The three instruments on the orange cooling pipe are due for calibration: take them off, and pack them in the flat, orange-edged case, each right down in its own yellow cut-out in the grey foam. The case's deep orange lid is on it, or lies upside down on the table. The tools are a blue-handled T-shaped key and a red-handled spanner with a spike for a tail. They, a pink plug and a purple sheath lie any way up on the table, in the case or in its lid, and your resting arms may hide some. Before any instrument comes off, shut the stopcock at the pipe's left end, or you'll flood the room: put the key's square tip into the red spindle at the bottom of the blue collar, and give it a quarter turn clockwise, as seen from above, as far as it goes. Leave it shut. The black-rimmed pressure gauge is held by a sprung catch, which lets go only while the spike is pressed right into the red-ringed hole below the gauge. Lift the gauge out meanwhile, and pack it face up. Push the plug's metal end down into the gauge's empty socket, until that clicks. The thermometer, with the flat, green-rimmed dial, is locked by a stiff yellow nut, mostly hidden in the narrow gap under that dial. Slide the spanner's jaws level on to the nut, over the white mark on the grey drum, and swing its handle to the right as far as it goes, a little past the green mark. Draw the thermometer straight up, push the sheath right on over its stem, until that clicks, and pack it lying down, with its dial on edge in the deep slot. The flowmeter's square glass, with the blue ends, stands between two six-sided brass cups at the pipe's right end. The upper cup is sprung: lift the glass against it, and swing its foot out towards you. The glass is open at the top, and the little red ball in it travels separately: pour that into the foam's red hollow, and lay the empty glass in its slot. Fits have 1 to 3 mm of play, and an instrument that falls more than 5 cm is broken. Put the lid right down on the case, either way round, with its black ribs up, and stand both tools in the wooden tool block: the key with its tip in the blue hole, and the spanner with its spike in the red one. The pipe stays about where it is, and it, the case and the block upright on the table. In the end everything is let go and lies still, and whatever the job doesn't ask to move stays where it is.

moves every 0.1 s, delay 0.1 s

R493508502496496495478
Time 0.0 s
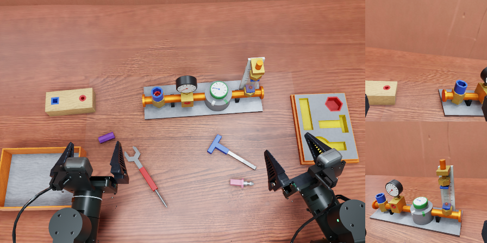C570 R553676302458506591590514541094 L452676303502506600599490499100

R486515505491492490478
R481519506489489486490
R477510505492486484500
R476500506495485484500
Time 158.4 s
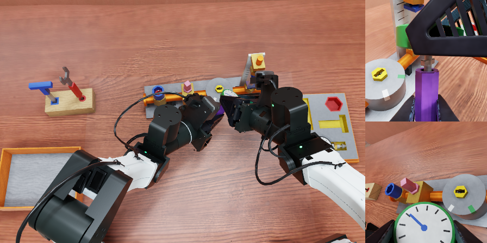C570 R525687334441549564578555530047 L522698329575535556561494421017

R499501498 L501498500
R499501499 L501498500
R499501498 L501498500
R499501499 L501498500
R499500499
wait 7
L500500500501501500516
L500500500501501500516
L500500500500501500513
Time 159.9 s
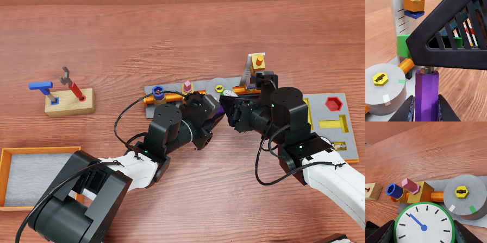C570 R523688332439551561577556531047 L523694331576530557561496421031

R505496506502502501490 L496514495495500503500
R506497507502503500490 L496516495495500503500
R506497507502503500490 L496513496497500503500
R506498506502503500490 L492510494497500502500
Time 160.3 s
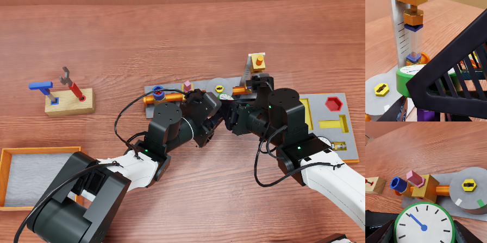C570 R523687332438549561576556532047 L523695331576531557561495421032

R505500504 L487508493497500502500
R504501503 L482503488
R504503502 L477498487
R503503501 L474495487
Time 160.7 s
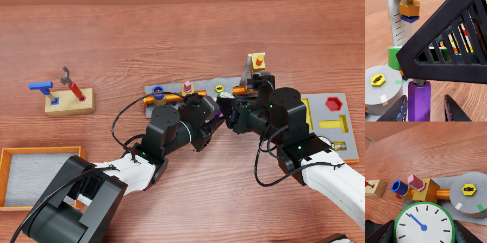C570 R523687333438548562576556532047 L520695327577533555560493420032

R502502501 L473497486
R513505499493505501490 L480501490
R524507498487510503490 L488504495
R532505498483513504490 L493507498
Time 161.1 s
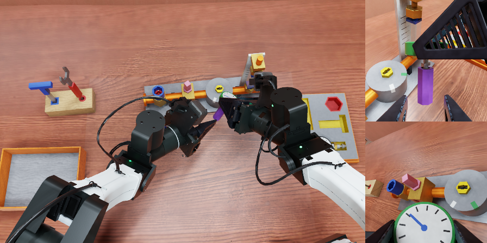C570 R528691332443554561579557523047 L515692324577532555560493420032

R531496500484514507490 L493508498
R530487503487515508490 L492508499
R528480507489515509490 L492508499499499503500
R526478508490514509490 L494506499
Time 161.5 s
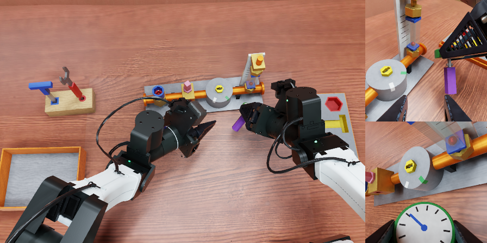C570 R541698330453569555580560492047 L514693323577534555560493420032

R525480508489513509490 L497502500
R525481507489513509490
R525483507489513509490
R526487507488513509490
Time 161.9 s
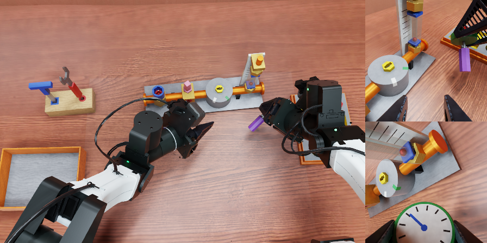C570 R553697330459576550573560468047 L513694323576534555560494420032

R526491507486513508490
R527492507486513508490
R527492508487514508490
R528492508487514508490
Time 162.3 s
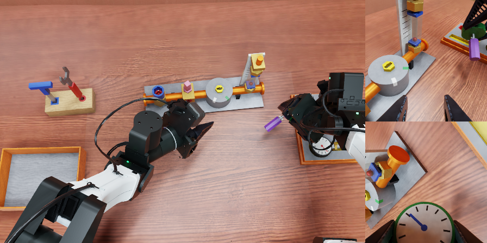C570 R564699330463584540562554443047 L513694323576534555560494420032

R528493508486514508490
R528494508486514507490
R529494509487514506490
R530495508487514506490
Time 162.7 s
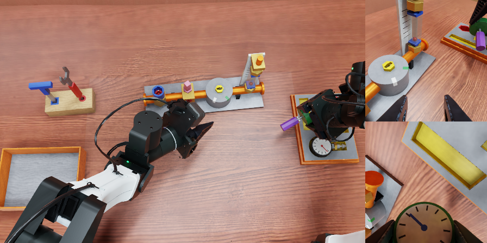C570 R575700329464589527548542423047 L513694323576534555560494420032

R531496508487514506490
R532497508486514506490
R532497508486514505490
R533498508486515504490
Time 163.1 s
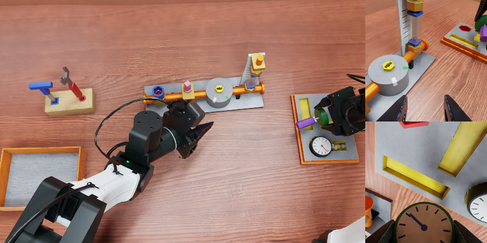C570 R586702329462591514532528409047 L513694323576534555560494420032

R534499507485515504490
R534500506485515503490
R532501505486514503490
R524499504489511502490
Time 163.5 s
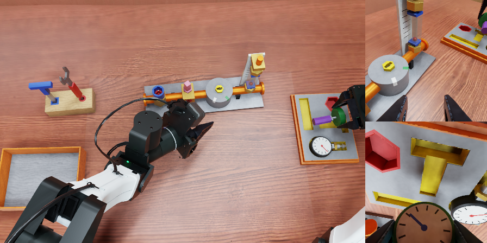C570 R598704330459591503516510402047 L513694323576534555560494420032

R518502505493508501490
R513504505495506500490
R510506504495505500490
R507504503496504501490
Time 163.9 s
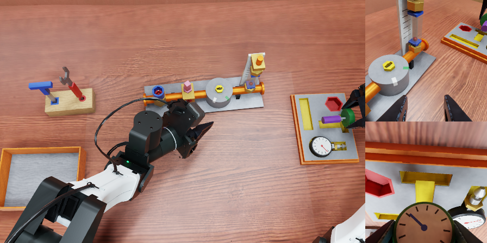C570 R602706330458591499509503400047 L513694323576534555560494420032

R505504504498503500490
R504503504
R502504504
R501503503
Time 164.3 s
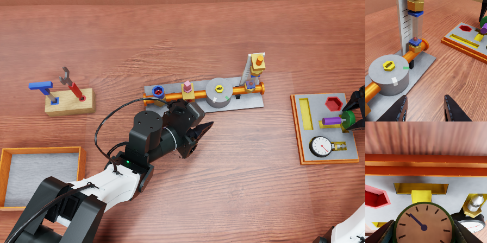C570 R604708330458591498507501400047 L513694323576535555560494420032

R501505502
R500507501
R499506500
R499504499
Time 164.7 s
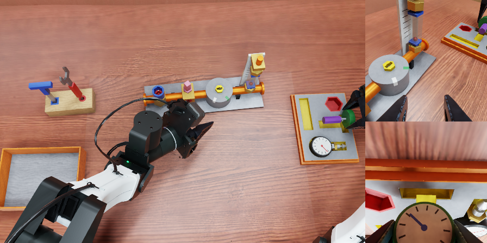C570 R604709331459591499507502400047 L513694323576535555560494420032

R498503498
R498503498
R498503498
R498503498
R498503498
R499502498
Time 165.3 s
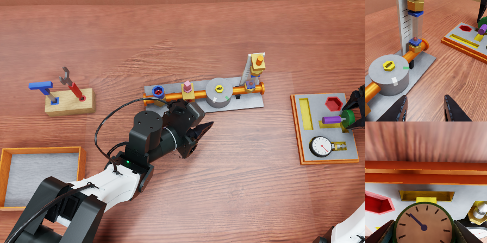C570 R604710331458591498506501400047 L513694323576535555560494420032

R499501499
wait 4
R500501500
R500502500
R500503499
R501503499
R501503499
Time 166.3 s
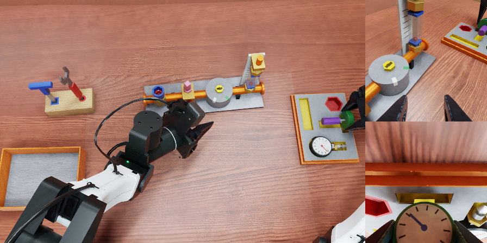C570 R604711331458591497506500400047 L513694323576535555560494420032

R501503500
R502504500
R502504500
R501505499
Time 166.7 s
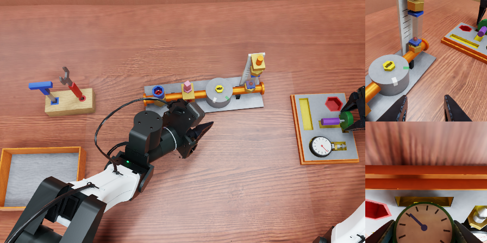C570 R604712331458591497506500400047 L513694323576535555560494420032

R501505499
R501503499
R500502499
R500502499
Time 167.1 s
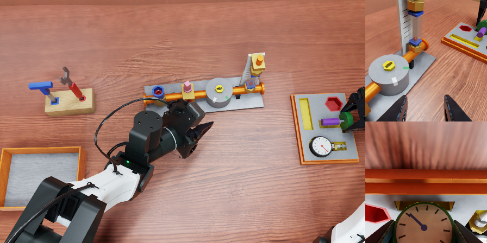C570 R604712331458591498506500400047 L513694323576535555560494420032

R500502499
R500502499
R500502499
R500502499
R500502499
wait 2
R500498501
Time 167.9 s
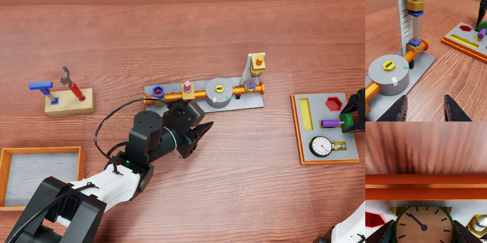C570 R604714330458591497505499400047 L513694323576535555560494420032

R500497501
R500497501
R500499502
R500500503
R499502503
R499503503
R499504503
R498505502
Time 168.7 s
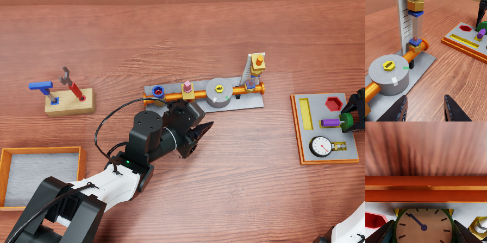C570 R605714331458591498505500400047 L513694323576535555560494420032

R498505502
R498503501
R498502501
R497501501
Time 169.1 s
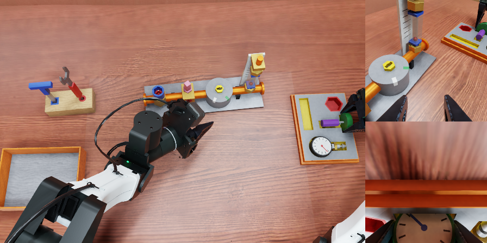C570 R605715331458591498506500400047 L513694323576535555560494420032

R497501501
R497501501
R498501501
R498500501
R498500501
R498500501
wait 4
R500500500500500500518
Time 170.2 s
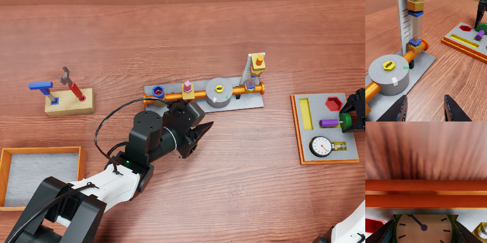C570 R604715331458591498506500400047 L513694323576535555560494421032

R500500500500500500518
R500500500500500500515
hold
hold
